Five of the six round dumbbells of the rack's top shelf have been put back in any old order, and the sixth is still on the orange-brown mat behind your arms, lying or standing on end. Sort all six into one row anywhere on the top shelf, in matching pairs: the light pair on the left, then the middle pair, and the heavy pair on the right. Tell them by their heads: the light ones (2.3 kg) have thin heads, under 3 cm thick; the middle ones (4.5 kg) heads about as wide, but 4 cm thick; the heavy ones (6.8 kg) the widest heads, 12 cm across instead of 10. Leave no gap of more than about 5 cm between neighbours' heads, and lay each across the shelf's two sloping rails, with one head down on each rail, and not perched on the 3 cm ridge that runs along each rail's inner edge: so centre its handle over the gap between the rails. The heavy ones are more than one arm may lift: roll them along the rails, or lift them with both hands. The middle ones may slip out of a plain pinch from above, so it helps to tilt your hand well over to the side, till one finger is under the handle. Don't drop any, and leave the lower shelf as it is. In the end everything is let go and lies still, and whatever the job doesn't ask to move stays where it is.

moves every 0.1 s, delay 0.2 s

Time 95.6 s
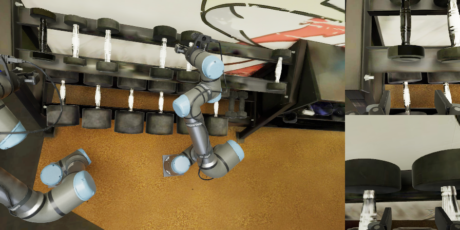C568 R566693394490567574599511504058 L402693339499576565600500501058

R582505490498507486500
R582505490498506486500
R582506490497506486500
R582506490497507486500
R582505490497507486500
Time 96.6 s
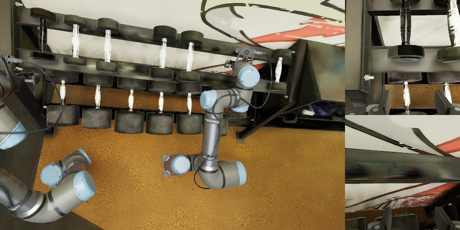C568 R642697387536566566592466483058 L402693339499576565600500501058

R582506491496506486500
R582506492497506486500
R582506492496507486500
R578508495497506487500
R573509497497505488500
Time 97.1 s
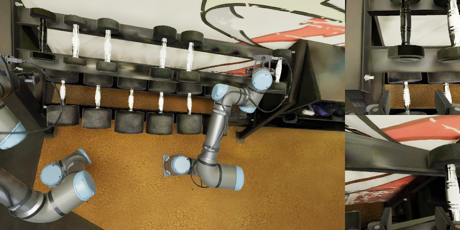C568 R683700384559557557579444475058 L402693339499576565600500501058

R556510501498503492500
R542509502498503494500
R520505503
R509501502
hold
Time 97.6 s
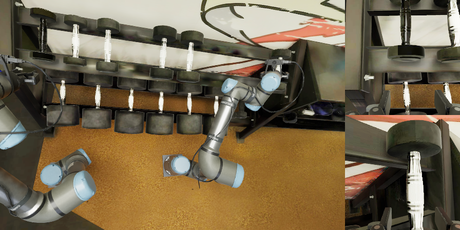C568 R704703384568551553571435473058 L402693339499576565600500501058

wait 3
R507505506
R514509511
R521513516
R522514517
R519513515
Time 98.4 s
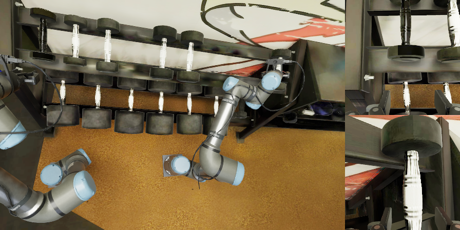C568 R708706388568551553571435473058 L402693339499576565600500501058

R515510511
R513508509500499500492
R513509509500499500492
R512509509500500500481
R511508508500500500488
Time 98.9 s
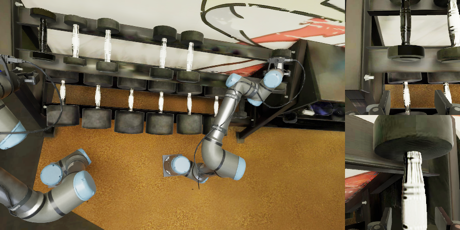C568 R715711393567552553571435474050 L402693339499576565600500501058

R507504505500500500482
R503501502500500500492
R499499500500500500479
R499500500500500500486
R499500500500500500487
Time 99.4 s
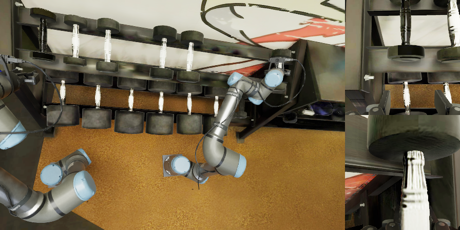C568 R718713395567552553571435474031 L402693339499576565600500501058

R499500501500500500489
R499500501500500500489
R499500501500500501488
R500499500
R500498500
R501496499
R501495499
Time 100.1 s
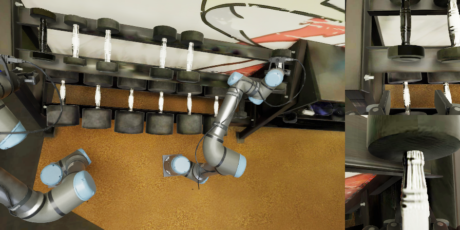C568 R718713395567552553571435474029 L402693339499576565600500501058

R501494499
R501492498
R501491498
R501490498
R501489497
